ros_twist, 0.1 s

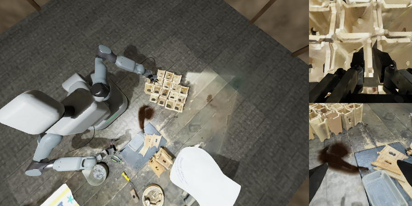R 347 -32 354, 21 85 -49, 97 -25 -2, 101. L 96 704 236, 55 37 -74, 52 -85 -4, 16. Camera 411 341 1449, -12 12 -98, 69 72 0

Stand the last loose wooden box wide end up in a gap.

right_twist: {linear: {x: 0.000, y: 0.000, z: 0.000}, angular: {x: 0.00, y: 0.00, z: 0.00}}
right_gripper: {position: 0.101}
left_twist: {linear: {x: -0.035, y: -0.020, z: 0.068}, angular: {x: 0.00, y: 0.00, z: 0.00}}
left_gripper: {position: 0.016}
